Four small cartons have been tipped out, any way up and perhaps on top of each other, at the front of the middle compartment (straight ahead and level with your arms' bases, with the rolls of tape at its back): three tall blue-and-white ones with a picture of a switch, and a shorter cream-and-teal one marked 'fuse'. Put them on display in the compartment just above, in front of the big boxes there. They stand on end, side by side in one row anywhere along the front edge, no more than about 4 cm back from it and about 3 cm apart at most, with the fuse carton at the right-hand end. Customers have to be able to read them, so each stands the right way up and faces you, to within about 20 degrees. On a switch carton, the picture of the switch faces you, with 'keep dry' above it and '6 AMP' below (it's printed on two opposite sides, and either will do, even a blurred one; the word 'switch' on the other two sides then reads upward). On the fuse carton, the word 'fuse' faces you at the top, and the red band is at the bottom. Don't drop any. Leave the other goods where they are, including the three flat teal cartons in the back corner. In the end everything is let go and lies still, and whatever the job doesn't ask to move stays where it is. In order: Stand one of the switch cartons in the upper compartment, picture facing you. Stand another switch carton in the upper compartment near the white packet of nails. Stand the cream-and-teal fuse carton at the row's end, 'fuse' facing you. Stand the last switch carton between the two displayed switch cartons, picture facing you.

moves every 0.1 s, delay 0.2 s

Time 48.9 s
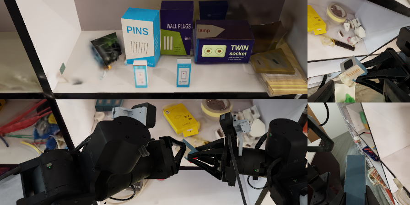C545 R514622332404508526527538588018 L505608328558550565576439479052

R509467511511516511490 L505486512498484487500
R507480510507512508490 L503499514501490495500
R505489509504509505490 L505505514502494500500
R503495508503506503490 L504507512502496502500
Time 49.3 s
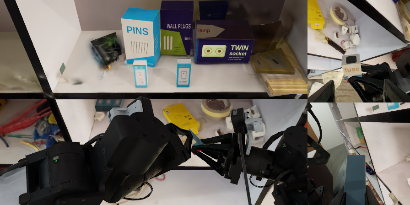C545 R516614332406498535532534589018 L508603328554547570568427497052

R503498507503505502490 L502505510502497502500
R502497507503505502490 L500502509502497501500
R502497508503505502490 L499501508502497501500
R503497508503505501490 L499502508502497501500
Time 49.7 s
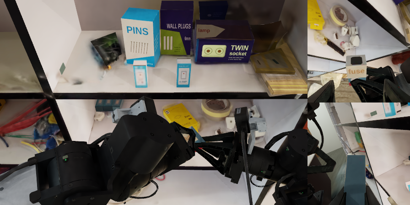C545 R517613332407496535532534588018 L509604329553548570568427497052

R503498508503505501490 L499502507502497501500
R502499507502505501490 L499502506502497501500
R501500505501504501490 L500502504
R501501504 L500501503
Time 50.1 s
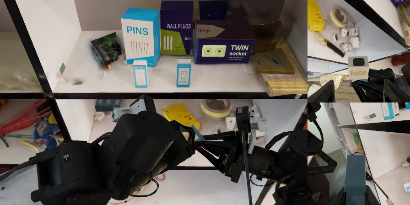C545 R517612333407495537534532588018 L509604330553547571568427498052

R500501502
hold
hold
hold
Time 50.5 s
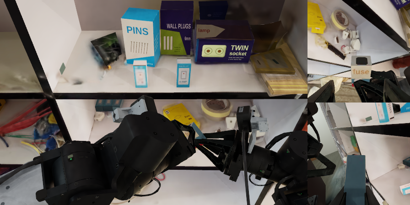C545 R517612335409494540537532587018 L509605331551546572569427498052

hold
L503499501500503501500
L507497501501506501500
L512499507501505500500
L517501510501505498500
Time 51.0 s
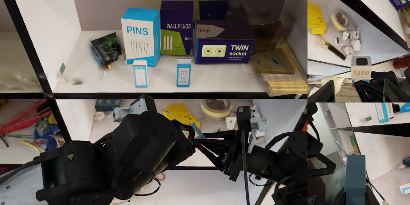C545 R517612334409494540537532587018 L509605332551547573570428498052

L518504513500504497500
L518505514500503497500
L515505511499503498500
L513506508499503499500
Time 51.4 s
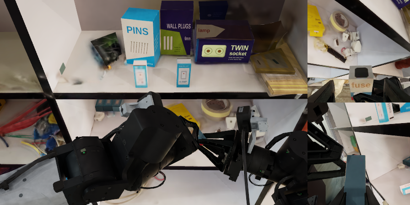C545 R517612334409494540537532587018 L512607336551547572570429496052

L509504504
L507501502499502499500
L505499500
L505500499
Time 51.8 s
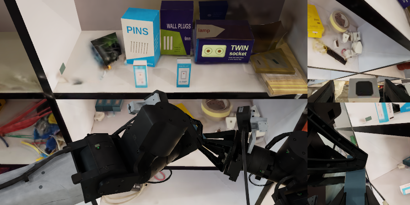C545 R517612334409494540537532587018 L514610340551547572571430496052

L504498499
L504497498
L504497498
L504497498
